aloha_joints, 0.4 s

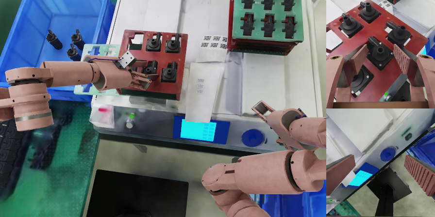R joints -58 102 154 -138 -22 135 -19, 390 -454 255, 29 -1 -96, -67 -72 -19, 81. L joints -143 -116 144 -68 -9 72 -37, 502 -115 300, 48 -47 -74, -71 -71 0, 49. Camera 202 -239 875, 31 11 -94, 14 -99 -7
[-2.493, -2.020, 2.508, -1.180, -0.156, 1.255, -0.650, 0.60, -1.018, 1.778, 2.693, -2.415, -0.381, 2.356, -0.325, 1.00]

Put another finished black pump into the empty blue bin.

[-2.498, -2.022, 2.504, -1.172, -0.162, 1.253, -0.649, 0.09, -1.018, 1.778, 2.693, -2.415, -0.381, 2.356, -0.325, 1.00]
